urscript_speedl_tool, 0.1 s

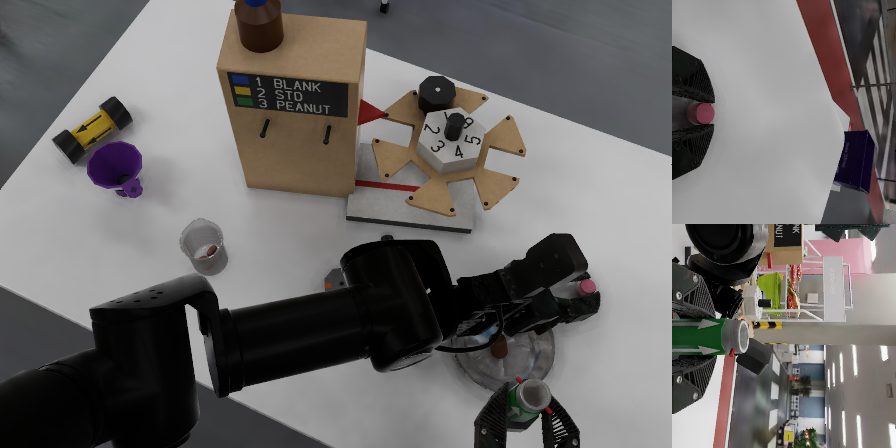R 187 638 121, 12 0 99, 99 -1 -12, 32. L 341 811 296, 81 50 29, 33 0 -94, 21. Camera 826, 0 90 44, 100 0 0

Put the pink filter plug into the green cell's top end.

speedl(in_tool([0.000, 0.000, 0.000, 0.00, 0.00, 0.00]), a=5) # right
rq_move(201) # right
speedl(in_tool([0.021, -0.002, -0.008, 0.01, 0.03, 0.00]), a=5) # left
rq_move(232) # left
